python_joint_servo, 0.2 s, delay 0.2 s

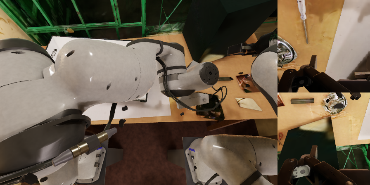R joints -3 -63 -8 -161 -2 125 -8, 344 -355 374, 45 3 -89, 1 100 4, 89. L joints -60 11 -1 -127 28 139 -95, 317 -157 132, 30 10 -95, -21 98 3, 89. Camera 3 1 833, 37 4 -93, 2 -100 -4
right.servo_j([-0.053, -1.100, -0.140, -2.819, -0.033, 2.187, -0.132])
right.gripper.move(0.089)
left.servo_j([-1.045, 0.200, -0.013, -2.224, 0.486, 2.431, -1.660])
left.gripper.move(0.089)

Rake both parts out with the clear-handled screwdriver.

left.servo_j([-1.221, 0.414, -0.001, -2.105, 0.582, 2.474, -1.945])
